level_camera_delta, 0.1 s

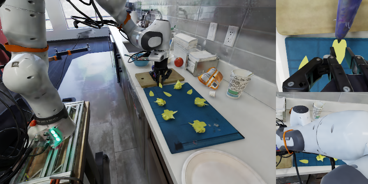R 119 417 716, 2 100 1, 98 -2 19, 24. Camera 451, -2 55 83, 100 4 0

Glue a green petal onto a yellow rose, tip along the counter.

R507506489499500502476
